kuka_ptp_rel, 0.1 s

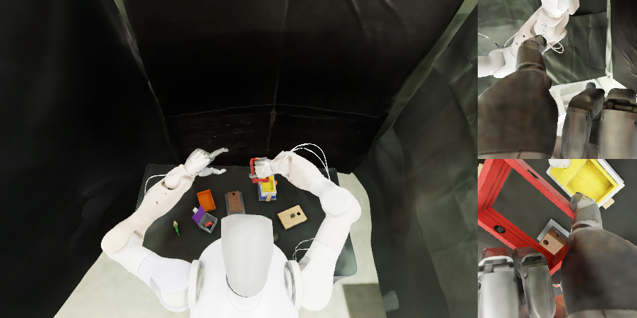R joints 119 -29 -47 75 -130 -32 29, 562 -101 220, 54 3 -84, 0 -100 -4, 82, tips -59 -51 201, -58 -152 199, -22 -78 97, -3 -80 91, 16 -85 80. L joints 70 -59 26 100 -88 -25 23, 497 83 430, 34 -87 -36, 56 -12 82, 81, tips -56 52 198, -55 148 198, -25 78 97, -3 80 93, 15 86 83. Camera -113 10 1352, 56 0 -83, 0 -100 -1

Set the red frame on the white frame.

R: PTP_REL {A1 -0.08, A2 -1.75, A3 0.00, A4 -0.95, A5 -0.45, A6 -1.54, A7 0.62}
R: GRIP(38.7)
L: GRIP(83.0)
